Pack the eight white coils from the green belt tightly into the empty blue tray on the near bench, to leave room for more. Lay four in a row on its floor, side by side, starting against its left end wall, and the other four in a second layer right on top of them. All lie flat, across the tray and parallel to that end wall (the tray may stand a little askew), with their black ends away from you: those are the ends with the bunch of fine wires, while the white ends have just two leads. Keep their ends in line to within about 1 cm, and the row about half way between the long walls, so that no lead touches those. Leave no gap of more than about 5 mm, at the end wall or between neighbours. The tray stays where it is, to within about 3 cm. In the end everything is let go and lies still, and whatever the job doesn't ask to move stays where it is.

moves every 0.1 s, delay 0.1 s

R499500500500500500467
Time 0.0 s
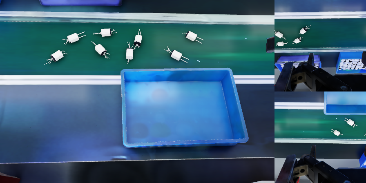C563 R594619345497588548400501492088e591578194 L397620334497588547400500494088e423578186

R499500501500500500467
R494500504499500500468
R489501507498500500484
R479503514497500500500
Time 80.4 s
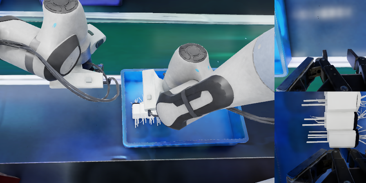C563 R533711339495600498493501600014e576556282 L465683347500600500400500493043e424551257

R470505494497499500500
R477505494497499500500
R482505495
R487504495
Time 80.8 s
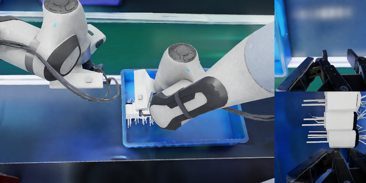C563 R528711339495600498493502600014e574556283 L465683347500600500400500493043e424551257

R488504495
R491504495
R494504495
R494503495
R494503495
R496499495
R498494495
R507491496
R516488496
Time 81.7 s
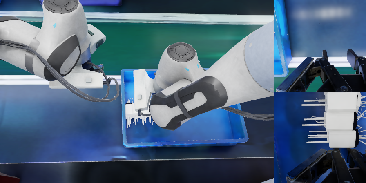C563 R528711339495600498493502600014e575556283 L465683347500600500400500493043e424551257

R527479496498499500540
R534470495499499500540
R538459493499498500540
R539451490500498500528
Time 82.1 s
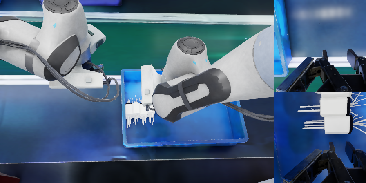C563 R534708341494600495495504600034e576555279 L465683347500600500400500493043e424551257

R539446489501498499515
R539444489
R533449488
R527454488
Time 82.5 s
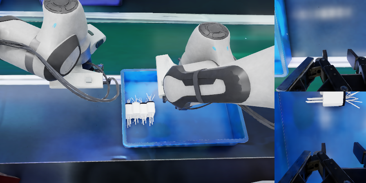C563 R545694342496600496494504600055e578551263 L465683347500600500400500493043e424551257

R516469488
R507481488499498503500
R500492489499498503500
R497497489498498503500
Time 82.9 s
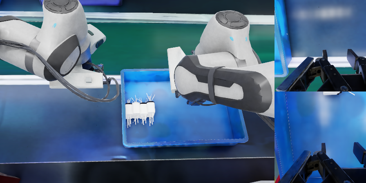C563 R551685342497600497495503600055e579551251 L465683347500600500400500493043e424551257

R496498490499498503500
R496498491499498503500
R497497493499498503500
R498496494
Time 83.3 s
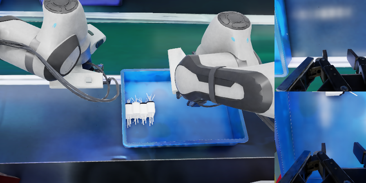C563 R551685340495600496494504600055e579551250 L465683347500600500400500493043e424551257

R499496496
R500497498
hold
hold
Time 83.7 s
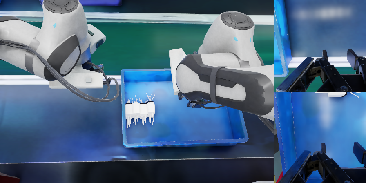C563 R551684339494600496493504600055e579551248 L465683347500600500400500493043e424551257

hold
R498501500
R498501501
R498501501
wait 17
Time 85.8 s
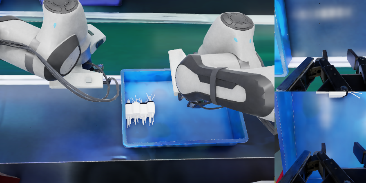C563 R551684339494600496492504600055e579551248 L465683347500600500400500493043e424551257

hold
hold
hold
hold
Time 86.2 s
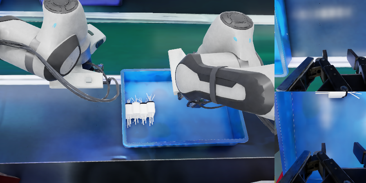C563 R550685339494600495492504600055e579551249 L465683347500600500400500493043e424551257

done
